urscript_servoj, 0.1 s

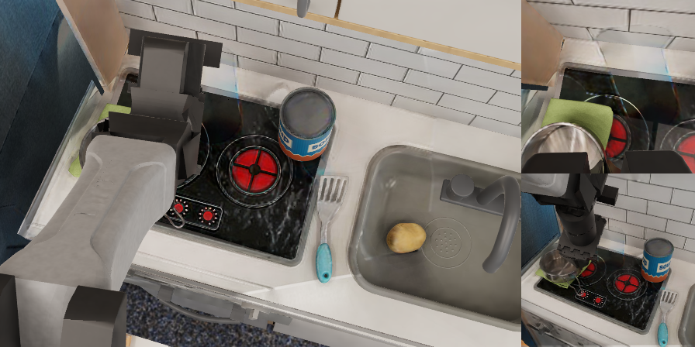R joints 6 107 61 -19 -11 1, 369 74 40, 40 23 -89, 17 -97 -17, 4. Camera 164 -102 814, 27 7 -96, 26 -97 0
servoj([0.1111, 1.8614, 1.0717, -0.3339, -0.1863, 0.0191])
rq_move(242)

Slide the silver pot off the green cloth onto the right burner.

servoj([-0.0584, 1.7225, 0.9399, -0.2652, -0.1510, 0.0890])
rq_move(255)
